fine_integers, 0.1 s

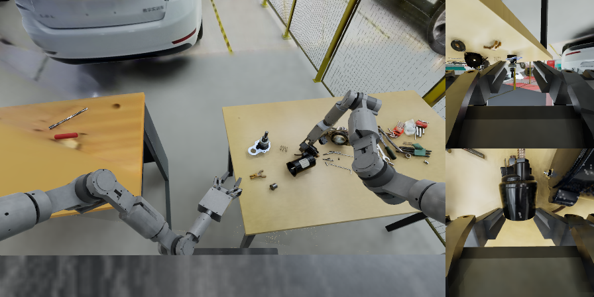R 699 -412 28, 12 7 -99, -59 81 -2, 50. L 507 -48 75, 83 -45 -34, 47 88 0, 45. Base. Camera 108 -1 869, 57 0 -82, 0 -100 0
69935,-41175,2757,-9270,28591,389,4961,50705,-4760,7515,4737,18677,-3299,4523,0,0,0

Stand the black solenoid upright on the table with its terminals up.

70804,-42055,2760,-9279,28581,389,826,50707,-4752,7512,4743,18674,-3296,4640,-3,3,-1
